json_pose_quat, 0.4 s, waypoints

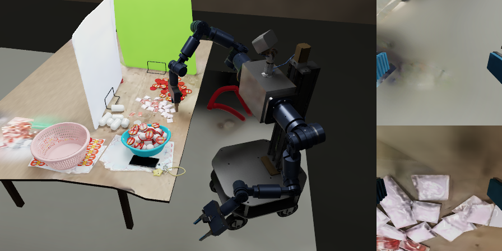R 501 -351 43, 0 0 -100, -2 100 0, 91. L 567 424 -198, 73 2 -69, 2 -100 -1, 92. Base. Head -51 41. Camera 847 1223 1266, -20 -73 -66, -96 27 0
{"right": {"position": [0.501, -0.351, 0.043], "rotation": [0.002, 0.012, -1.000, 0.000], "gripper": 0.091}, "left": {"position": [0.567, 0.424, -0.198], "rotation": [0.006, -0.918, -0.006, -0.395], "gripper": 0.092}, "base": [0.000, 0.000, 0.000], "head": [-0.899, 0.719]}

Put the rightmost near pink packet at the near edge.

{"right": {"position": [0.496, -0.358, 0.024], "rotation": [0.001, 0.009, -1.000, 0.000], "gripper": 0.054}, "head": [-0.898, 0.719]}
